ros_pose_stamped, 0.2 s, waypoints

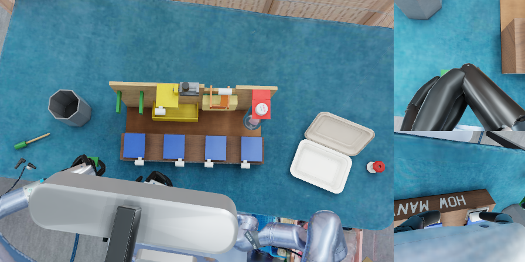R 242 96 109, 37 31 -88, -20 95 25, 57, tips -20 86 127, -34 129 146, -35 76 91, -47 74 74, -60 69 60. L 261 296 86, 46 6 -89, 13 -99 0, 45, tips 10 91 125, 30 123 148, 31 83 91, 43 85 73, 56 79 58. Camera 228 -37 1107, 17 3 -98, 16 -99 0
right_pose: {position: {x: 0.2419, y: 0.0957, z: 0.1086}, orientation: {x: -0.071, y: 0.966, z: 0.146, w: 0.200}}
right_gripper: {position: 0.0570}
right_thumb: {thumb_x: -0.0197, thumb_y: 0.0860, thumb_z: 0.1266}
right_index: {index_x: -0.0342, index_y: 0.1289, index_z: 0.1457}
right_middle: {middle_x: -0.0347, middle_y: 0.0763, middle_z: 0.0909}
right_ring: {ring_x: -0.0471, ring_y: 0.0742, ring_z: 0.0744}
right_little: {little_x: -0.0605, little_y: 0.0694, little_z: 0.0600}
left_pose: {position: {x: 0.2606, y: 0.2959, z: 0.0855}, orientation: {x: -0.970, y: -0.065, z: -0.236, w: 0.015}}
left_gripper: {position: 0.0446}
left_thumb: {thumb_x: 0.0105, thumb_y: 0.0908, thumb_z: 0.1249}
left_index: {index_x: 0.0303, index_y: 0.1232, index_z: 0.1483}
left_middle: {middle_x: 0.0306, middle_y: 0.0833, middle_z: 0.0908}
left_ring: {ring_x: 0.0430, ring_y: 0.0846, ring_z: 0.0728}
left_little: {little_x: 0.0564, little_y: 0.0787, little_z: 0.0582}

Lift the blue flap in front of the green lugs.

right_pose: {position: {x: 0.2431, y: 0.1462, z: 0.0917}, orientation: {x: -0.076, y: 0.964, z: 0.174, w: 0.187}}
right_gripper: {position: 0.0637}
right_thumb: {thumb_x: -0.0196, thumb_y: 0.0862, thumb_z: 0.1264}
right_index: {index_x: -0.0342, index_y: 0.1282, index_z: 0.1456}
left_pose: {position: {x: 0.2608, y: 0.2960, z: 0.0857}, orientation: {x: -0.970, y: -0.065, z: -0.235, w: 0.014}}
left_gripper: {position: 0.0279}
left_thumb: {thumb_x: 0.0107, thumb_y: 0.0903, thumb_z: 0.1256}
left_index: {index_x: 0.0303, index_y: 0.1235, index_z: 0.1484}
